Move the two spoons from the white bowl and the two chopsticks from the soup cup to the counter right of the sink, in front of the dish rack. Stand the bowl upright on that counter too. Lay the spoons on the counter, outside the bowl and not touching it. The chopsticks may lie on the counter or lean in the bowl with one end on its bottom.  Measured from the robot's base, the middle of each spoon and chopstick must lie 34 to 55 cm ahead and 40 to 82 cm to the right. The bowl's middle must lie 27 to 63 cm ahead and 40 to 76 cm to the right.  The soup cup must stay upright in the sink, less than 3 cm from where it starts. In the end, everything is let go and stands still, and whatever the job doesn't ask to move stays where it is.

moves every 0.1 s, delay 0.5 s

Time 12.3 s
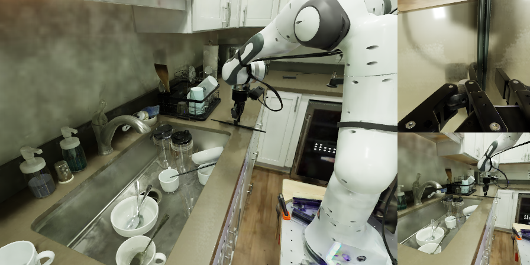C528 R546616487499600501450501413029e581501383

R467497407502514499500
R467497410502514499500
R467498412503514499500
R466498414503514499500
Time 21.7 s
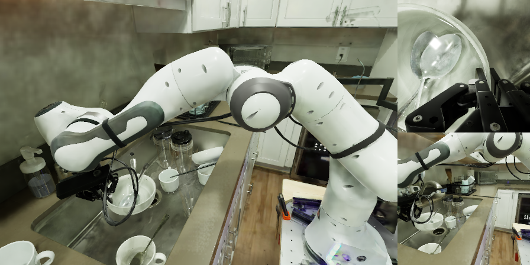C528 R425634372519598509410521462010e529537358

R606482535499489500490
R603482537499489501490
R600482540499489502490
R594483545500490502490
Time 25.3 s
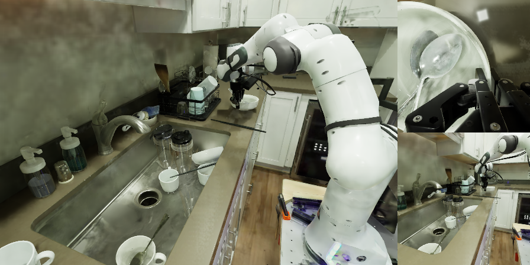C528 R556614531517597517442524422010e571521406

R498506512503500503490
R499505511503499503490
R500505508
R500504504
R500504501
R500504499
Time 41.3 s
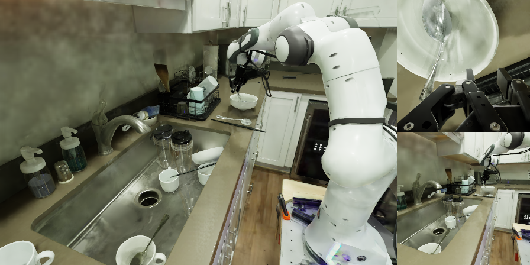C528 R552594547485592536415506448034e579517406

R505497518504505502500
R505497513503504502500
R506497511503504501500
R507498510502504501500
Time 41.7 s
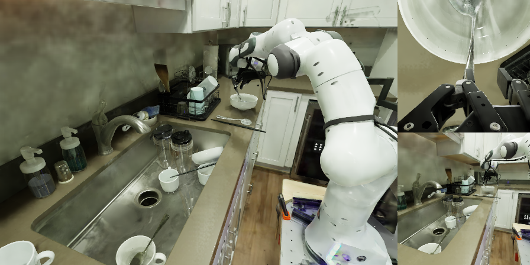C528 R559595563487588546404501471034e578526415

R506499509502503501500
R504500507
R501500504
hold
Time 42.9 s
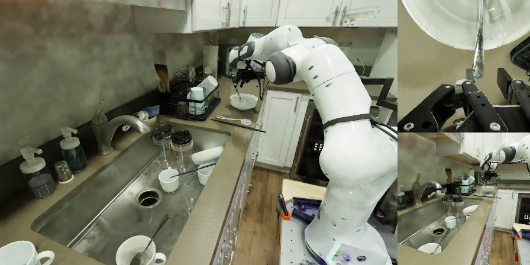C528 R560594569488586550403500477034e579531418

R501500498
R500508503
R500515507
R499525513
R498532519
R497528520
R497522519
R496512515
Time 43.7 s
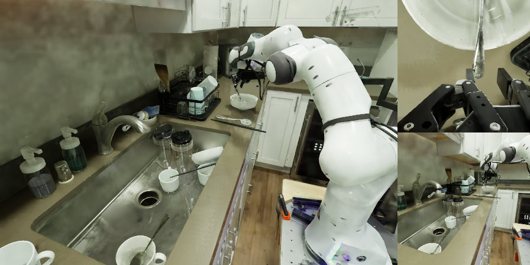C528 R560595569488586550403500477034e579532419

R496504511
R497500508
R497499506
R498500505501501500465
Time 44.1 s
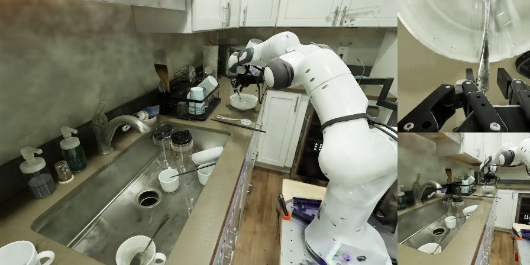C528 R560603571488587549403500476034e579537421

R498502504500501500465
R498502504500501500468
R499502503500501500478
R500498501500500500481
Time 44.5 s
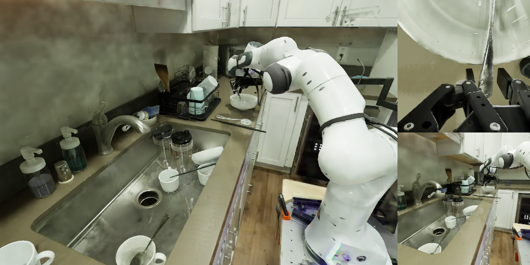C528 R559605573488586549403500476034e579540423

R501494500499500500481
R501483498499500500481
R501474497
R502466494
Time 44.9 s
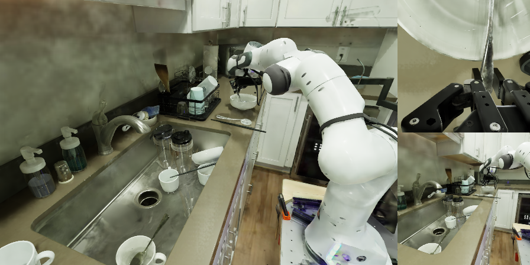C528 R559604574488586550403500477019e579541424

R502461492
R503465490
R504471488
R504481489
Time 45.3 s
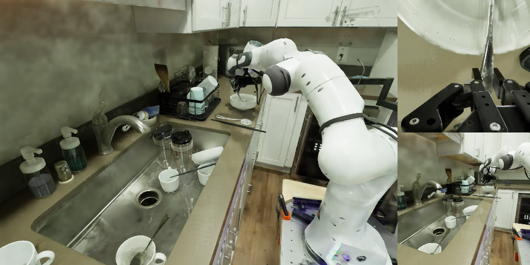C528 R559602575488585551403500477019e579542424

R504489489
R504494490
R504496491
R504496491
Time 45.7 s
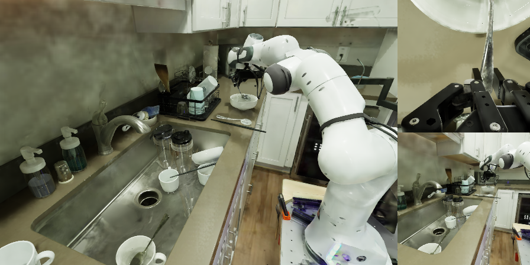C528 R558593576488585552403500477019e580541424

R504496491
R503495492
R502496493
R501498494
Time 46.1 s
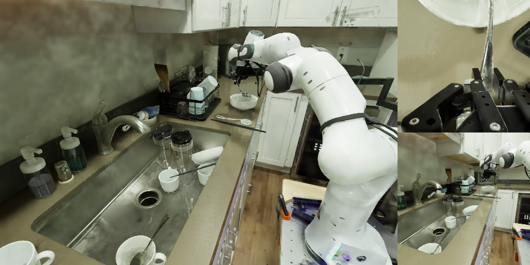C528 R558590575487585552403499477019e580539423

R500501495
R499502497
R498502498
R498501500
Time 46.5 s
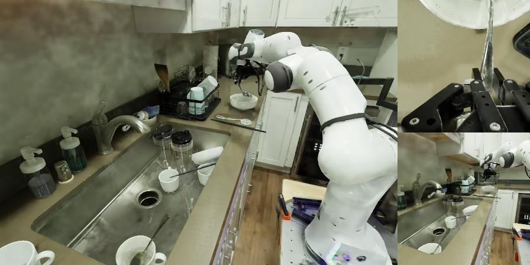C528 R559590574488585551403500477019e580539423

hold
R500499502
R501499502
R501499502
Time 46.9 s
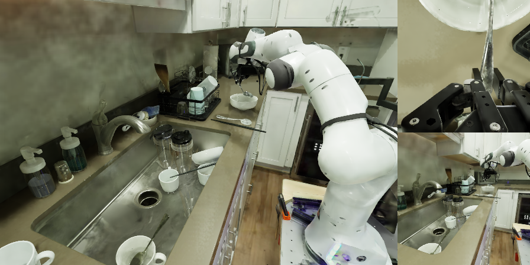C528 R560589573488586549403499478019e580537422

R500499502
R500499502
R499499502
R500499502
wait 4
R496502493499497498490
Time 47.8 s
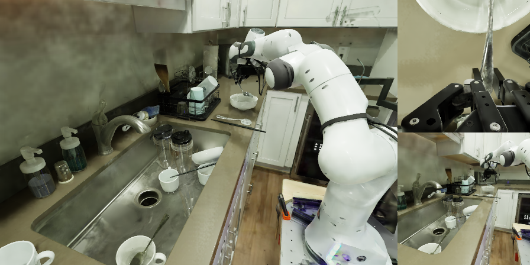C528 R559589573488586549403500477019e580537422

R492503486497493497490
R482505466494485494490
R474505449490478492490
R465506428486470489490
R459506413482465488490
R458507404480462487490
R458508401480461486490
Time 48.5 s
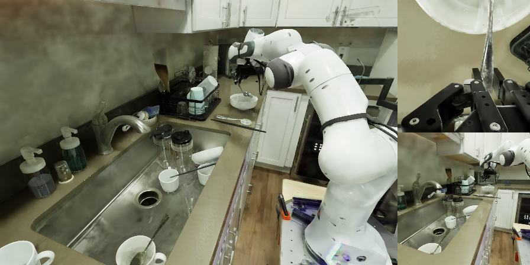C528 R558590572489587549403502474019e579535421

R465519411482465488490
R470530422485470489490
R481542443488478493490
R490549459491485495490
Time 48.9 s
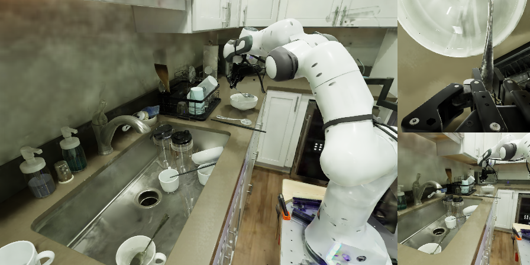C528 R548592555488593535415509447019e577527414

R498550476494491497490
R501547488498495499490
R500540497
R499535500
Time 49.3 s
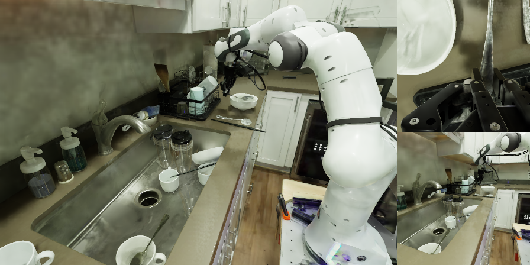C528 R536598532492598517439508421019e574519407

R497526502
R496519503
R495510503
R495505503
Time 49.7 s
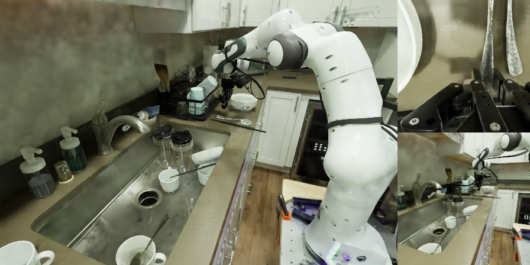C528 R535613524495599510447506415019e573519406

R495502503
R495501503
R495502503
R496502503
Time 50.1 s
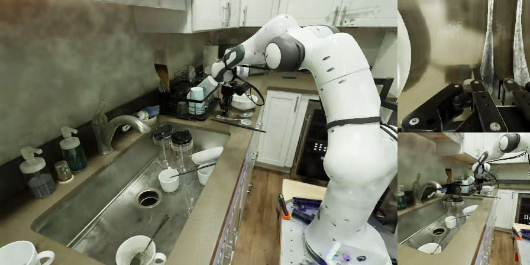C528 R536621523496599510448506415019e572520407

R497502503
R498501503
R499501503
R499500503
R498500503
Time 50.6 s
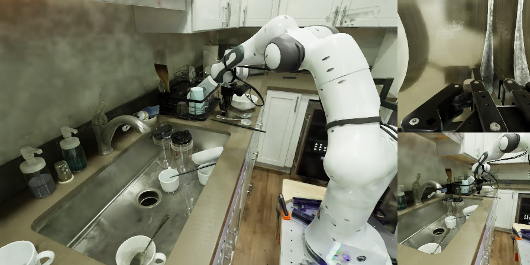C528 R535621523495599510448506415019e572521407

R498500502
hold
hold
hold
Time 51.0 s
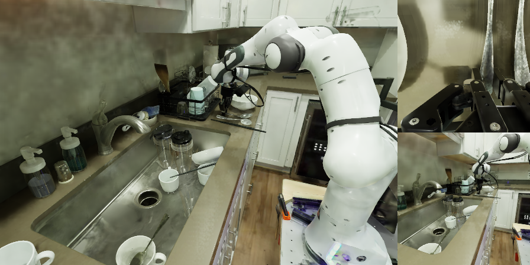C528 R535622523494599510448506415019e572521407

hold
hold
R501500499499500500515
R501499499499500500515
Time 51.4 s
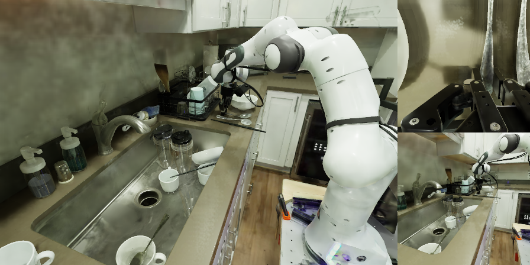C528 R534622524494599510448506415019e572521408

R501491499499500500515
R501483498499500500508
R505462496498500499506
R510443493498500499506
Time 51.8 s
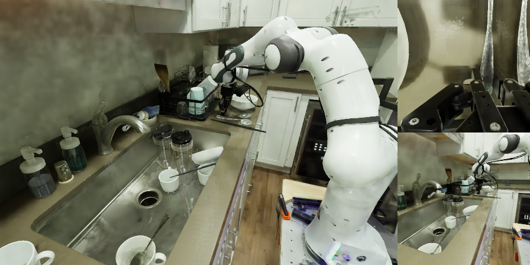C528 R534622524494599510448506415019e572521408

R525424486496499497527
R540414480494498495522
R548416477493498494538
R550423477493498493529
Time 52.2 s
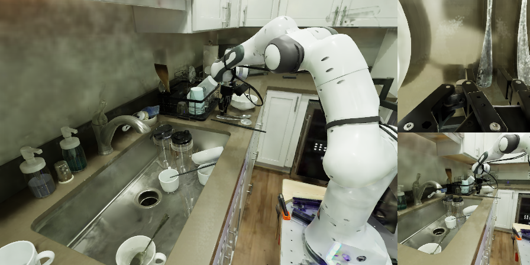C528 R534620525493599510448506415035e572521407

R540443480494498494526
R531460485496498494517
R520480490498499495507
R513492494499499495500
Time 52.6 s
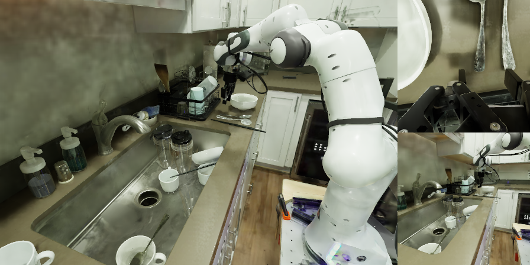C528 R538600523494600506449502414057e576517404

R510497495499500495500
R510498496499500496500
R509498496499500496500
R509498497500500496500
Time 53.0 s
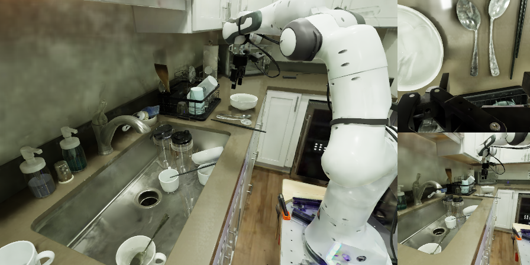C528 R548582518496600501451499413088e580512401

R507497498500500497500
R505497498
R502497498
R501498498
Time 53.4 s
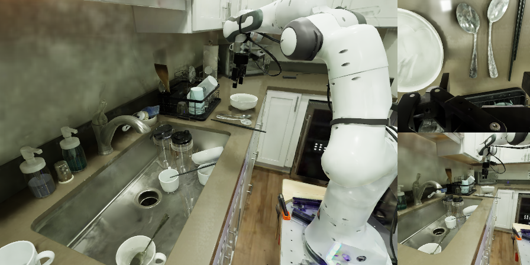C528 R549581518497600500452499412088e580511401

R500499498
R499499498
R499500498
hold
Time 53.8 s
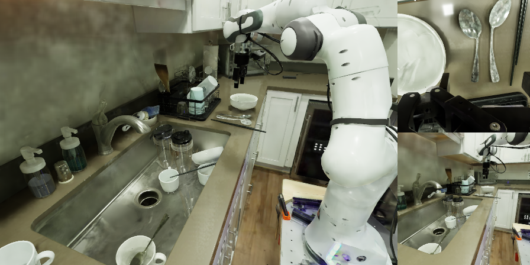C528 R551581517500600500452500412088e580511401

hold
hold
hold
hold
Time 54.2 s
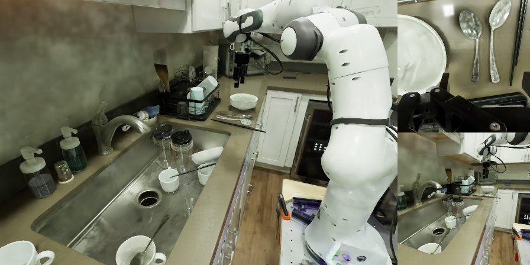C528 R551580517500600500452500412088e580511401

hold
hold
hold
hold
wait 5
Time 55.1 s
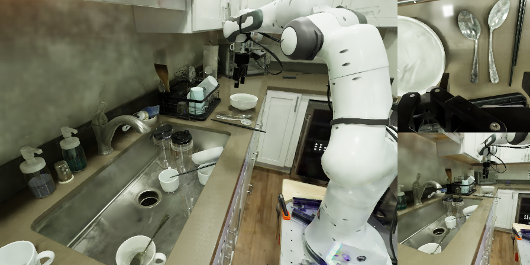C528 R551581517500600500452500412088e580511400

hold
hold
hold
hold
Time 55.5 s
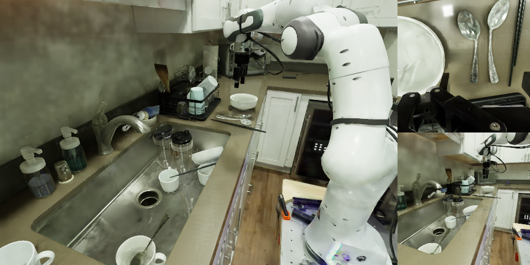C528 R551581517500600500452500412088e580511400

hold
hold
hold
hold
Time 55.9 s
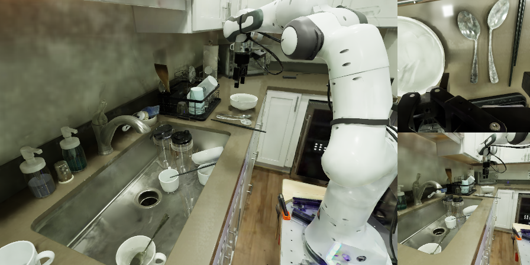C528 R551581517500600500452500412088e580511400

done
